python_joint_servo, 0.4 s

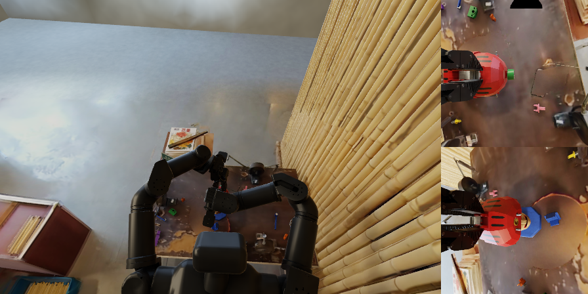R joints -109 -20 114 -120 19 29 81, 454 16 231, 54 -12 -84, 22 98 0, 29. L joints 66 169 57 -64 -174 54 61, 495 6 226, 0 0 -100, -22 -98 0, 18. Camera -99 -3 1261, 66 1 -75, 5 -100 2
right.servo_j([-1.910, -0.341, 1.981, -2.091, 0.325, 0.502, 1.417])
right.gripper.move(0.029)
left.servo_j([1.144, 2.955, 0.994, -1.122, -3.033, 0.947, 1.063])
left.gripper.move(0.018)

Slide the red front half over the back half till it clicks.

right.servo_j([-1.917, -0.342, 1.974, -2.097, 0.319, 0.502, 1.425])
right.gripper.move(0.044)
left.servo_j([1.141, 2.958, 0.994, -1.108, -3.010, 0.964, 1.077])
left.gripper.move(0.032)
